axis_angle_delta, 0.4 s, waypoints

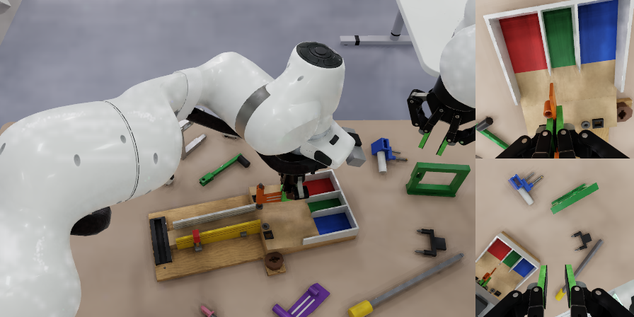R 495 -300 227, 0 0 -100, -54 -84 0, 27. L 497 -57 71, -3 6 -100, -98 -19 1, 5. Camera -13 47 836, 62 -1 -79, -2 -100 0

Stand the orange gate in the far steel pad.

right position: 0.0 0.0 0.0; gripper: 2.7
left position: 0.0 0.0 -0.4; rotation: 0.93 -0.01 -0.37 0.2; gripper: 0.0
